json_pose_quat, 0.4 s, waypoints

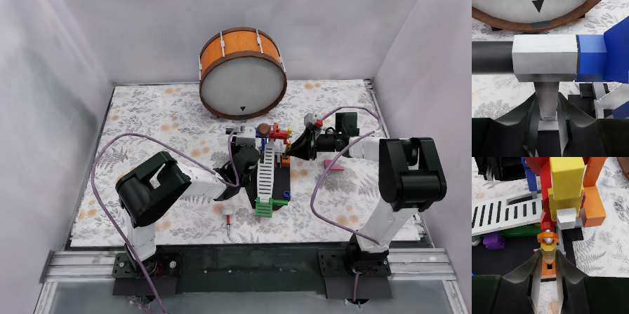R 353 -145 88, 17 96 -24, 98 -19 -8, 14. L 375 10 89, 96 -9 -25, -9 -100 -1, 18. Camera -126 23 853, 51 2 -86, 0 -100 -2
{"right": {"position": [0.353, -0.145, 0.088], "rotation": [0.414, -0.623, -0.482, -0.456], "gripper": 0.014}, "left": {"position": [0.375, 0.010, 0.089], "rotation": [0.025, 0.791, -0.038, 0.611], "gripper": 0.018}}

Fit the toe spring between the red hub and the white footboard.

{"right": {"position": [0.354, -0.141, 0.089], "rotation": [0.414, -0.634, -0.478, -0.445], "gripper": 0.000}, "left": {"rotation": [0.024, 0.790, -0.038, 0.611], "gripper": 0.000}}
